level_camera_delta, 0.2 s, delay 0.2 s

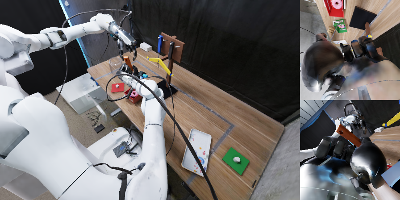R -117 428 611, 6 -8 99, 99 -15 -8, 23, tips -22 -144 243, -21 -178 243, -5 -142 145, 21 -138 143, 37 -147 131. L -141 438 711, -1 86 -52, 100 0 -2, 56, tips -48 133 233, -48 200 231, -20 154 132, 0 155 130, 15 166 116. Camera 750, -1 76 65, 100 1 0

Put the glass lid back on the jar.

R523487583493531510477i500500500 L479585583529478506521t497492500i496509500m500500500r500500500
